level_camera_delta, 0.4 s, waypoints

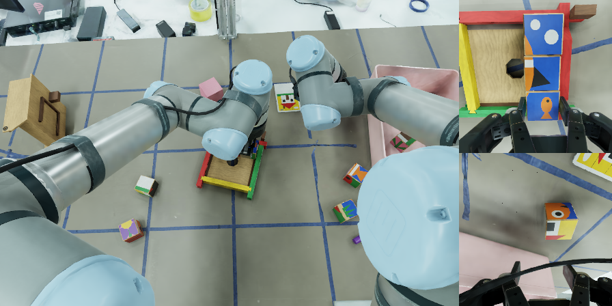R 312 708 511, 57 79 24, -39 0 92, 65. L 30 748 357, 1 100 0, 25 0 97, 50. Camera 801, -4 91 41, 100 4 0

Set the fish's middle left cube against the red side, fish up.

R500500500500500500501 L500452500500500500499
